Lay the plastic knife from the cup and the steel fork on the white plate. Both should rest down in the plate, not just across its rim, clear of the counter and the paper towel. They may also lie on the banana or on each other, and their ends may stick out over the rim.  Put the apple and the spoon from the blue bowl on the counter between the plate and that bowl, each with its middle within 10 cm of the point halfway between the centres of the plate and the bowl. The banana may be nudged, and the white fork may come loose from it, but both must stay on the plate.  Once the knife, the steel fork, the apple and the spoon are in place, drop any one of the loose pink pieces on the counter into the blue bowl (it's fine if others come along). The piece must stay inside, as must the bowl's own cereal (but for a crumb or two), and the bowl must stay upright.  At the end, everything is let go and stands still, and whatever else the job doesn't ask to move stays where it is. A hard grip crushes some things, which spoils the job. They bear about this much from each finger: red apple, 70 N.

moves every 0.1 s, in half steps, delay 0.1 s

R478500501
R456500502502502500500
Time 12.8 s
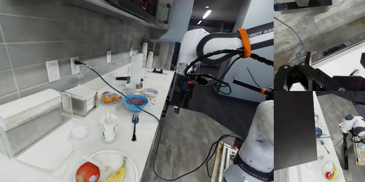C524 R562580380505599485430493429089e658483330

R410498502510508502500
R372496502516514505500
R338496500520520505487
R320496501522524507487
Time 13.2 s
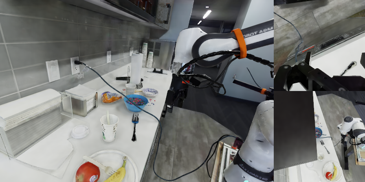C524 R549580381501600493427496432086e651482333

R310496505524526507466
R307496511526526507477
R305496513526526507460
R305498517524528509470
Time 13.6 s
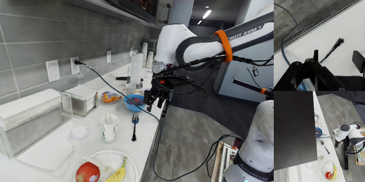C524 R523579380496600506419501441055e636480340

R303498519523528511479
R303498521521528513489
R311498519521526515500
R319496517519526515500
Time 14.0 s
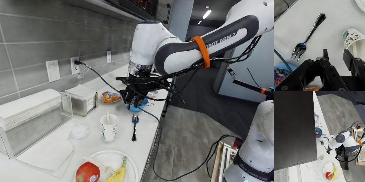C524 R498579381492598520413503452034e618481349

R349506517513522513500
R377516514510518510500
R421514512506512506500
R453508510504508502500
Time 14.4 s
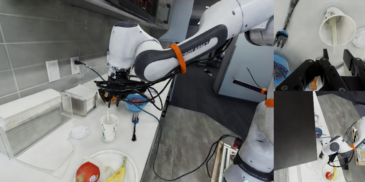C524 R480581383488595527409500459034e605486357

R476498507
R486490505
R492486504
R496488504
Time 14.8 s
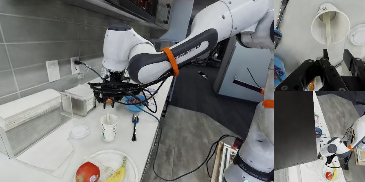C524 R477582383487595527408499460034e601488358

R498492502
hold
hold
hold
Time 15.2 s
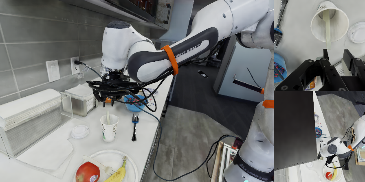C524 R477581383488595529408500461034e601488358

hold
hold
hold
hold
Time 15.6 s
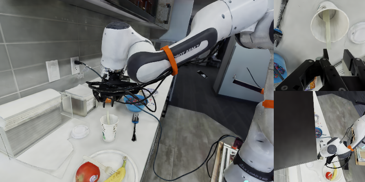C524 R477581383488595528408500461034e601488359

hold
R499520516500496500500
R497540528500494500500
R494554534500492500500
R490562532498490502500
R491558524498490502500
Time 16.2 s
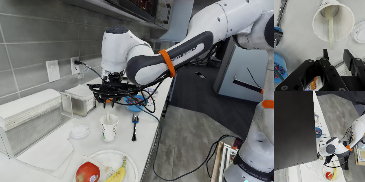C524 R476586388489595529408501461034e599489360

R493550518498492502500
R497540512500492502500
R498532508500494504500
R500520504500494504500
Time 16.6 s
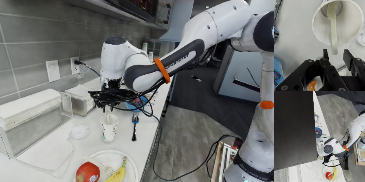C524 R475593390489595529409502459034e596491363

R502512502498496504500
R502506500
R502504498
R502504498
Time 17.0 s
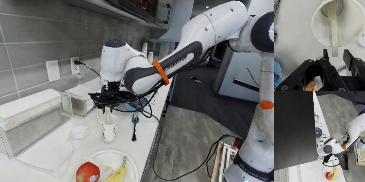C524 R475594391489595529409502459034e595492363

R502504498
R506504500
R508502500
R508498500
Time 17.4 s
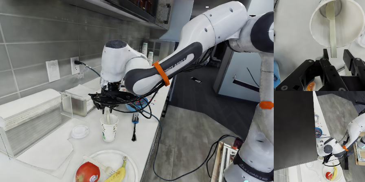C524 R474595390487595528409500458034e595492363

R506496500
R506492498
R504492496
R504494496
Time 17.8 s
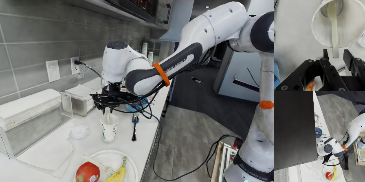C524 R475595391487595528409500458034e596492363

R504496494
R502500496
R502502496
hold
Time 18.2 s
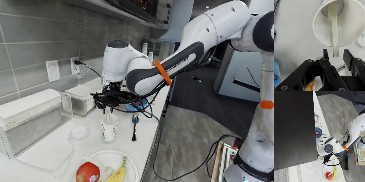C524 R475594391487595528409500457034e596491363

hold
hold
hold
hold
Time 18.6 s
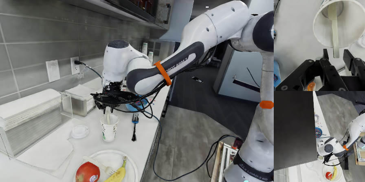C524 R476594390487595528409500458034e596491363

R498500500500500500466
R498500500500500500466
R498500500500500500470
R498500500500500500480
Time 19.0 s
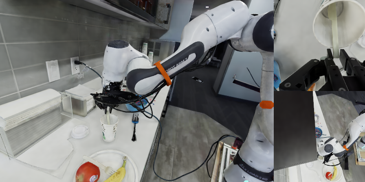C524 R475594390487595528409500458016e596491363

R498500500500500500490
R498500500500500500492
R498500500500500500492
R496484500504498500492
R494468498506494500493
R492452496510490500493
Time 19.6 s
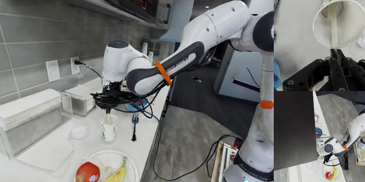C524 R475594390486595528410500457008e597491362

R490438496512488501493
R489422487522480499493
R485412479530474499493
R482402461544460498493
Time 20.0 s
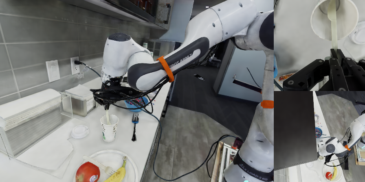C524 R474586388483594531413501451008e599489360

R479394443554450497493
R480398425565440489493
R480406413573434485493
R485428401583430476493
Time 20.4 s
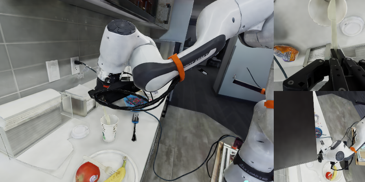C524 R469570377473582550432521429008e602487354

R487446395590428470493
R493474392590430460493
R493492388588432452493
R501520394567444441493
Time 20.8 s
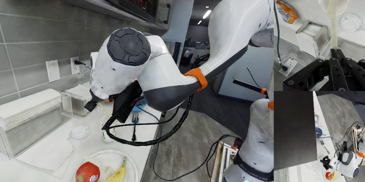C524 R469565362465564568463557427008e602486348

R507544398547454432493
R517574397524462419493
R521592393506466408493
R528612383491470399493
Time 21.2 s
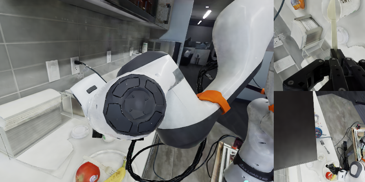C524 R475572345469560574506579439008e597489344

R532622375481470395493
R534630373473470395493
R534636371467470396493
R532638377463470402493
